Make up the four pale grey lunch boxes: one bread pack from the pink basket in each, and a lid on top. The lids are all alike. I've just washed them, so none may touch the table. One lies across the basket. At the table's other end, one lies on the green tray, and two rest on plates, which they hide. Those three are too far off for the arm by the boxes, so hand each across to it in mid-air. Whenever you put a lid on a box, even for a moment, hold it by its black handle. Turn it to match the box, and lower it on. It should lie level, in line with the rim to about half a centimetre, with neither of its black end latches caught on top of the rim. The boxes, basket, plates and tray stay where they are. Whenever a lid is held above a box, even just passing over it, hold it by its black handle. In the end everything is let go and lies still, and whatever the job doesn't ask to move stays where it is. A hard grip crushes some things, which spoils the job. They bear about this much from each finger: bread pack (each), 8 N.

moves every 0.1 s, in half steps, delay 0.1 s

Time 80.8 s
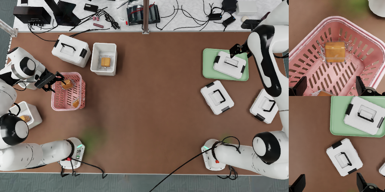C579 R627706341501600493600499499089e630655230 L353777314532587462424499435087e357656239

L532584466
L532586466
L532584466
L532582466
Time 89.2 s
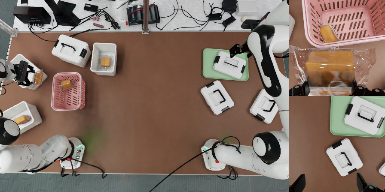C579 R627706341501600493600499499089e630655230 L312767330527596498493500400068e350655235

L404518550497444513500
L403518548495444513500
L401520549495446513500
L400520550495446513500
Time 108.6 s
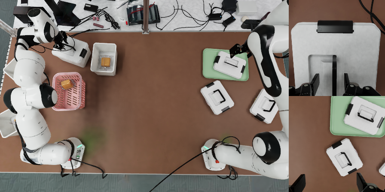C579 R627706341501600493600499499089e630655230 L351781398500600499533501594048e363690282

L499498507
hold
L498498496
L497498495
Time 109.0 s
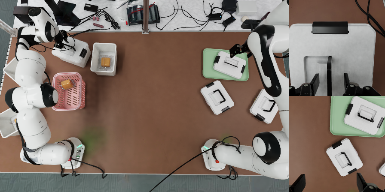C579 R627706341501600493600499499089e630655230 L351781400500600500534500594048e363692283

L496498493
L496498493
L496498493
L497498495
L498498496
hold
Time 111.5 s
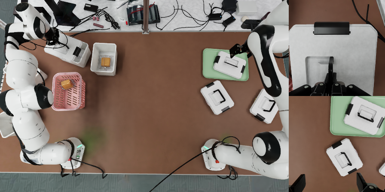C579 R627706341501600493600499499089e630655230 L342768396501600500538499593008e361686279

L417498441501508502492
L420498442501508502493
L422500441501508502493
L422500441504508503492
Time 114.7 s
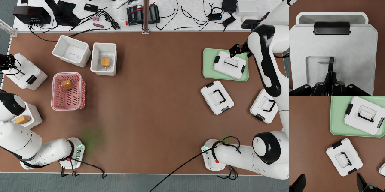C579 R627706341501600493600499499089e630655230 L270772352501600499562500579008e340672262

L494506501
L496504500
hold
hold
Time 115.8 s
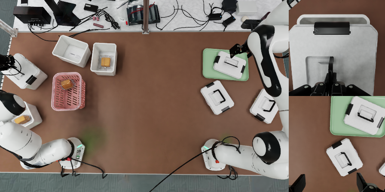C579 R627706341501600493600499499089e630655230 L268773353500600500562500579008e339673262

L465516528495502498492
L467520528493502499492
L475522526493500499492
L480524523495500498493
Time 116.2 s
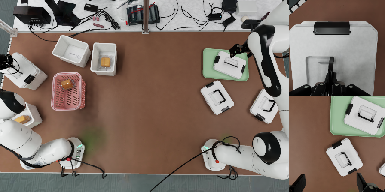C579 R627706341501600493600499499089e630655230 L265774354500600500562500579008e337675264

L487524518
L490524512
L492522511
L492522511
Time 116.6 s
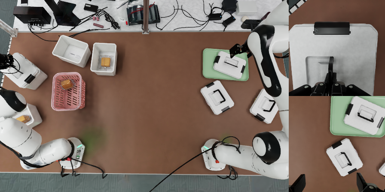C579 R627706341501600493600499499089e630655230 L264776356500600500562500579008e336678266

L494524510
L494524510
L494520510
L493516512
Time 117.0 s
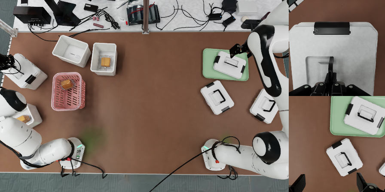C579 R627706341501600493600499499089e630655230 L264779355501600499562501579008e336678266

L493512512
L493510512
L491510513
L491510513
L493510512
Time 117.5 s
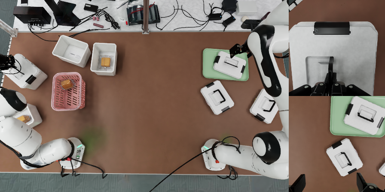C579 R627706341501600493600499499089e630655230 L264779355501600498562501579008e336679267

L494510510
L496508506
L499502503
hold
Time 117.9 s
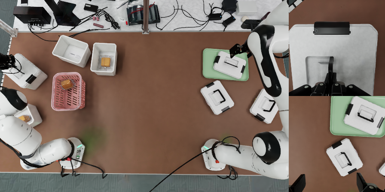C579 R627706341501600493600499499089e630655230 L263781357500600498562501579008e335681268

L504494498
L503494496
L504496496
L504498496
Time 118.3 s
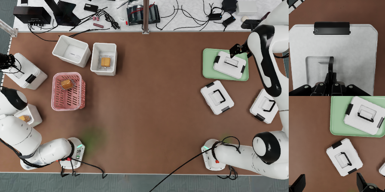C579 R627706341501600493600499499089e630655230 L262781357500600498562501579008e335681268

L504498496
L503498496
L503498496
L503498496
L501498497
L501498497
L501498497
L501498497
L502498499
L504498498
R508520512497490499488 L504498498500500500540
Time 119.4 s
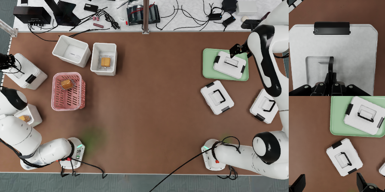C579 R627706341501600493600499499089e630655230 L263781357501600498562501579008e335681268

R516542523496482500488 L504496498500500500540
R525564537491472500490 L504498498500500500540
R533580548490468498500 L501500497498500501540
R538586555490464498500 L503478496498500501540
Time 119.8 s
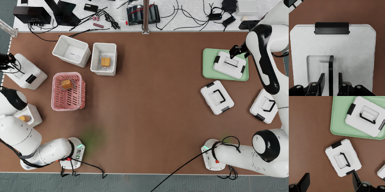C579 R628710343501600490600499507077e630655233 L263780357501600498562501579032e335681268

R537584557490462498500 L504454498498500501531
R537580557490462498500 L524442490503490501523
R536574560492462497500 L543440483506482499514
R536574563491462495500 L568456471510474497505
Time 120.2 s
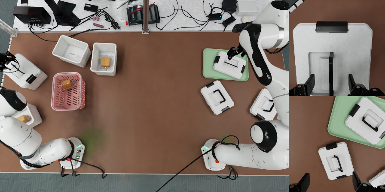C579 R633724349504599485597500524077e631659242 L264774357501600499561500579066e336678266

R536574563491462495500 L587474459512468496500
R536574563491462495500 L594488456513468498500
R534574564491462495500 L597496452513468500500
R532574565493462495500 L596500450513468500500
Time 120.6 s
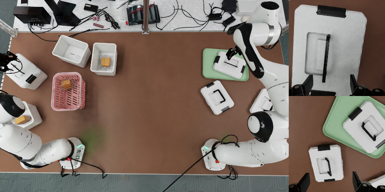C579 R638735355509598481591500541077e632663251 L275769353503600504551495586069e342669258

R532576565493462495500 L595500448513468500500
R530576565493460495500 L593500449513468500500
R530576565493460495500 L591500448516468501500
R530576565493460495500 L589500449516468501500
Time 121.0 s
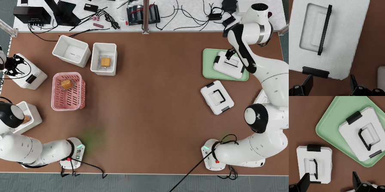C579 R643747362515597479582500557077e633669260 L289769348504600509539490592069e348661248

R530576565492462493500 L589500449516466501500
R530576565494464492500 L587498450517466503500
R528578566495464494500 L588496452515466504500
R528578566495466494500 L586496453516466505500
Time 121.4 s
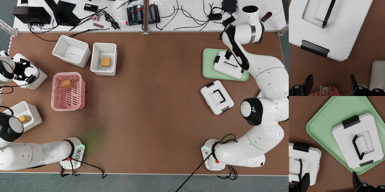C579 R648759369522595478571500570077e634676267 L303770342503599516525484596069e353655236

R528576566495466494500 L585494456516468505500
R531576567496464491500 L585494456516468505500
R533574571496462491500 L582494455516468505500
R534572573495458489500 L583494456517468507500
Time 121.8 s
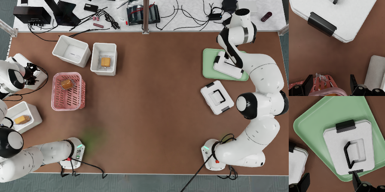C579 R652770376528594479559501581077e634684274 L316770336499598522511479597069e358652224

R535570576495456489500 L582492457517468507500
R525548559497466490500 L582494459517468507500
R514528542499480494500 L580494458517468507500
R507510528500488496500 L575498458517468507500
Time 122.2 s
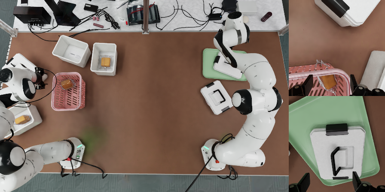C579 R656780383535592482544501590077e634692279 L331770330494596526498473596069e362651213

R504498522501492497500 L572500460517468507500
R504496518501494497500 L565504464517468507500
R505498515 L556504468517472507500
R503502510 L544504476514476506500
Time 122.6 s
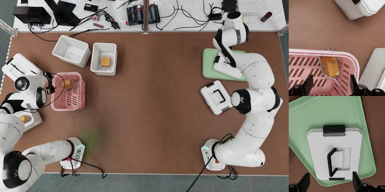C579 R657780385536592483541500591077e633693280 L344772324487595530485468594069e368651205

R501504506 L524498486512482505500e517504471
R501504502 L517498494511484504500e513504480
L513498500513484503500
L519500502513486503500
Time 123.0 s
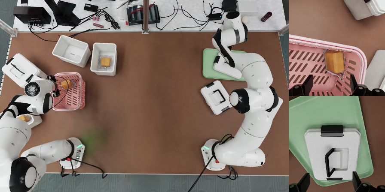C579 R657781386537591484540500592077e633695281 L349774320482593531478465591069e372652201

R501496497 L519500502511488504500
R501496497 L515498504510490502500
R500498496 L513496505510490502500
R500500496 L512496505510490502500
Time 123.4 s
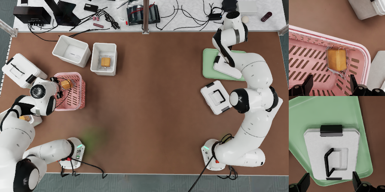C579 R657780387538591484540500592077e633695281 L352775318480593532475463590069e374652200

R500500496 L512496505510490502500
R500500496 L509494509510492502500
R500500496 L504492512510494502500
L500490513509496500500
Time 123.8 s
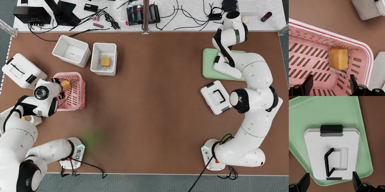C579 R657780387538591484540500592077e633695281 L354776317478592532472463588069e376653200

L498488514509498500500
L498488514507498501500
L498488514507498501500
L499490512506498499500
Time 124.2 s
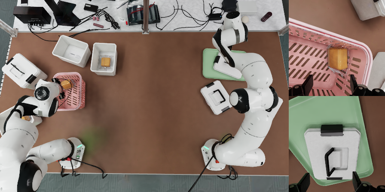C579 R657780386538591484540500592077e633695281 L354776318477592533471461588069e376653200

L500494509
L500496504
hold
hold
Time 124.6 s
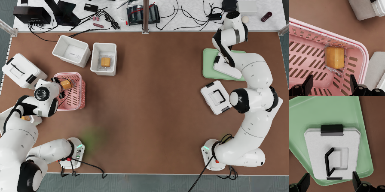C579 R657780386538591483540500592077e633695281 L354775319477591535471459586069e376653199

hold
hold
hold
hold
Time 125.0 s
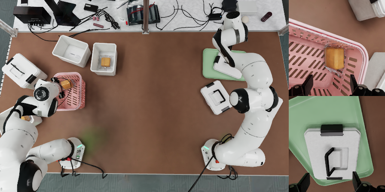C579 R657780386538591483540500592077e633695281 L353775319477591535470459586069e376653200

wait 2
L497522508
L492544515
L485568523
L481586529
L486584531
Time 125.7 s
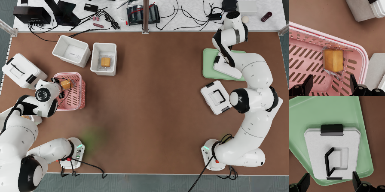C579 R657780386538591483540500592077e633695281 L351778320476590537472457586069e377652205

L492574533497498495500
L496560538497498495500
L499550538499498494500
L501538538499498494500
